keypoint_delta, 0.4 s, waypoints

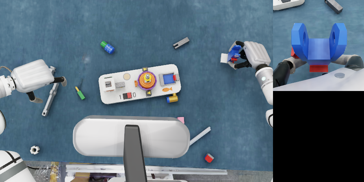R 358 1050 293, -68 73 10, 14 -1 99, 35, tips -2 91 128, -16 122 152, -14 79 81, -30 80 71, -46 83 61. L -272 898 135, 31 86 -40, 80 -1 60, 77, tips 3 73 140, 17 144 150, 18 80 82, 34 81 71, 54 79 71. Camera 1120, 0 99 15, 100 0 0

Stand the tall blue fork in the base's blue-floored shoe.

R336470464541526507523526438i500500500l500500500 L500500500504500503497500497t500500500i500499500
